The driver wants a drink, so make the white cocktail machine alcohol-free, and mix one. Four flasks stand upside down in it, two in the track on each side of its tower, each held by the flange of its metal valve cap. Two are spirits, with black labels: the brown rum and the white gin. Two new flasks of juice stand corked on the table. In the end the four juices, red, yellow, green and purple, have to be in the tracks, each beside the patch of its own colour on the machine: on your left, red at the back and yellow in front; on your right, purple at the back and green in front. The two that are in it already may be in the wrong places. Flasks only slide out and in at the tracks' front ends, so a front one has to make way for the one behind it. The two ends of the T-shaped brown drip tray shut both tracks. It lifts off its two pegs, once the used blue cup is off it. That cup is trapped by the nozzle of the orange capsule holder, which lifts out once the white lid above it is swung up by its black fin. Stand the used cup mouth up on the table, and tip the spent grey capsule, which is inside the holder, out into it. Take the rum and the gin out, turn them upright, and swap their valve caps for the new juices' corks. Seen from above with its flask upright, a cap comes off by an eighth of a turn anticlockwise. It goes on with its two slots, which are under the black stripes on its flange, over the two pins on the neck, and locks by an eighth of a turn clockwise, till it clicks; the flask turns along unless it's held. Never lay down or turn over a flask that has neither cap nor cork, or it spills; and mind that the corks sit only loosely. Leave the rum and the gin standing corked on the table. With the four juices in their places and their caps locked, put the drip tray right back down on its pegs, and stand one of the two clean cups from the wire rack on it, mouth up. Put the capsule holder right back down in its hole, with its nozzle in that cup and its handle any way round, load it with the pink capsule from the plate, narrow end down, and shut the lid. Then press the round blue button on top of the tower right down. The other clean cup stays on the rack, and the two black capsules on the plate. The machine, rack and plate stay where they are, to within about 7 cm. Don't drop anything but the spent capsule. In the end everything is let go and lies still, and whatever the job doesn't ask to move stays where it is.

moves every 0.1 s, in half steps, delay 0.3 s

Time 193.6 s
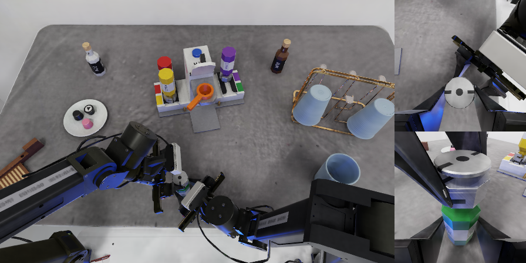C562 R489672298431543558565500576040 L491655296560580506509500400039

L497506500
L497504500
L497504500
L497504500
L497506500501518501490
L496506498501538501490
L496506496503552503490
L494506497504558504490
L494506497503558503490
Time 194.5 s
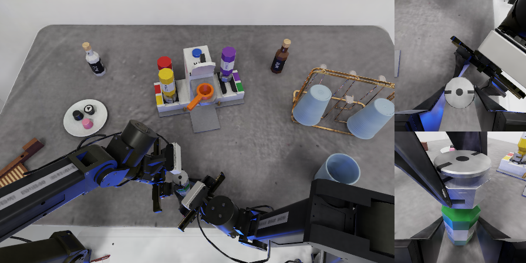C562 R489672298431543559565500576040 L491655296561579504506500400039

L493506495503558503490
L493506495504560502490
L493506495504560502490
L493506495504554502490
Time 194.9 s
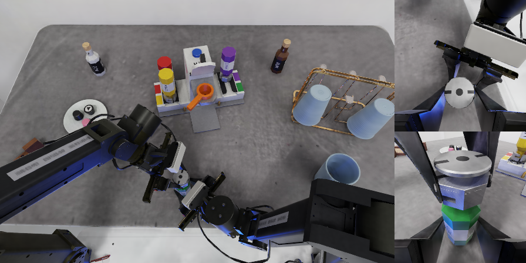C562 R489672298432543559566500576040 L492655295558579480469500405039

L492506497504546502490
L493506498501528501490
L493506498501514501490
L494506500503506503490
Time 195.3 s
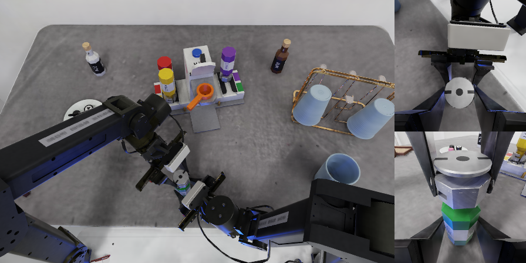C562 R489672298432543559565499576040 L491655295549579463439500421039

L494506500
L494506500
L496504498
L496504498
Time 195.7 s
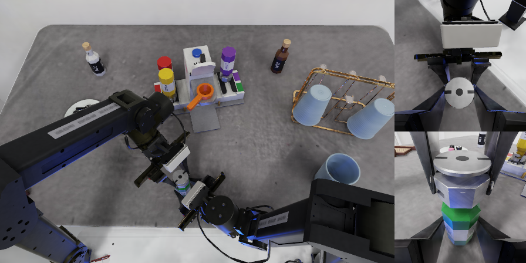C562 R489672298432543559565499576040 L491655295546579459433501426039

L496504498
L497504500
L497504500
L497504500
L497504500
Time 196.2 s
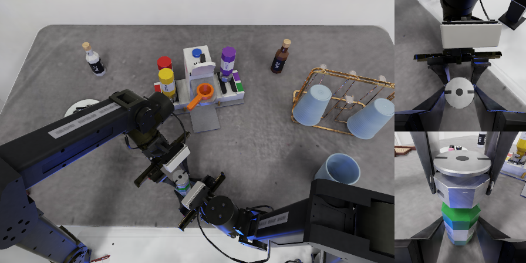C562 R489672298432543559565499576040 L491655295546579459433501426039

R499500499499500501519 L497504500
R499500499499500501519 L497504500
R500500500499500501516 L496504501
R511510509499506496500 L496504501497494503490
R514512509499508496500 L496504501496494504490
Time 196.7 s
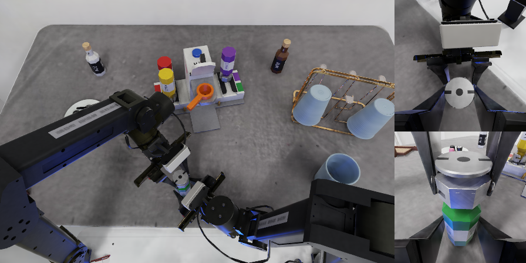C562 R488671297430542558564500577049 L491655295545579459431502428039

R512512508499506496500 L496504501496494504490
R511510506499506496500 L496504501496494504490
R507506505 L496504501496494504490
R504502504 L496504501496494504490
